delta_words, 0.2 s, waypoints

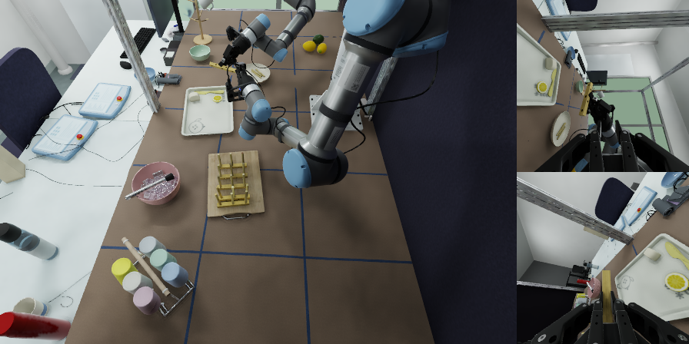R -188 767 1174, -68 36 -64, 5 89 45, 18. L -100 698 1046, -36 0 93, 0 -100 0, 32. Camera 1015, -1 82 57, 100 1 0

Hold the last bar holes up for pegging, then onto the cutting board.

R right 28 up 55 away 10 tipnear 21 cw 6 tipleft 4 close 17 L right 0 open 1
